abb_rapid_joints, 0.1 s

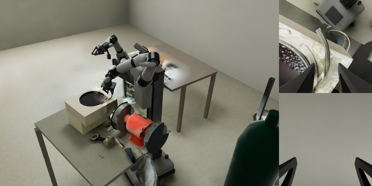R joints 28 67 117 -137 17 -53 -78, 334 -267 450, 93 7 -37, 7 93 35, 89. L joints -3 149 57 -143 74 -11 -64, 346 52 258, -15 -14 -98, -70 72 0, 36. Torso joints 696. Base. Camera 912 1510 1316, -41 -72 -56, -87 49 0
T_ROB_R: MoveAbsJ [28.1,67.2,116.6,-137.2,16.7,-52.5,-77.5], vmax, fine, tool0;
T_ROB_R: g_MoveTo 89.5;
T_ROB_L: MoveAbsJ [-2.9,149.4,56.7,-143.1,74.1,-10.7,-63.7], vmax, fine, tool0;
T_ROB_L: g_MoveTo 35.8;
Set_torso [696.1];
Set_base [0.0,0.0,0.0];

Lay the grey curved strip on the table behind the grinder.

T_ROB_R: g_MoveTo 89.2;
T_ROB_L: MoveAbsJ [-0.1,150.6,59.1,-144.4,73.9,-7.3,-60.9], vmax, fine, tool0;
T_ROB_L: g_MoveTo 36.5;
Set_base [-0.1,0.0,0.0];
